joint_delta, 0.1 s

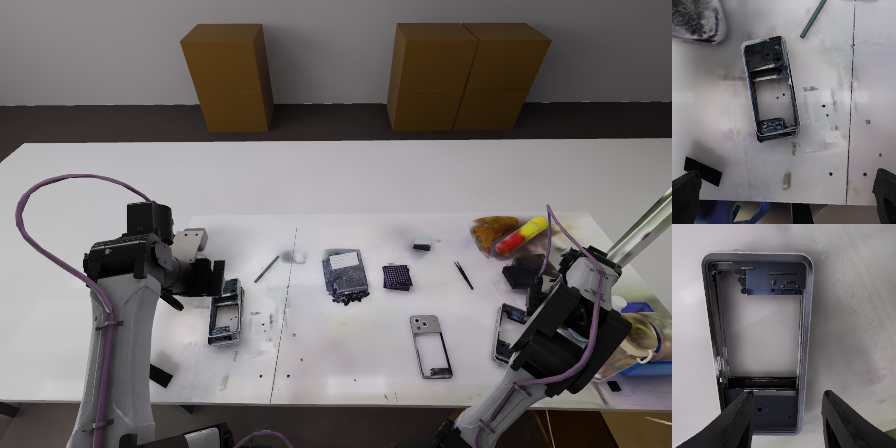R joints -46 114 93 -65 -1 -20, 274 -513 104, 5 -4 -100, -44 -90 1, 35. L joints 12 75 89 -79 5 11, 273 275 294, 44 1 -90, 1 -100 0, 90. Camera -88 -1 843, 69 -1 -72, -2 -100 0

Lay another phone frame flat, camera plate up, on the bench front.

R481544546455508496501
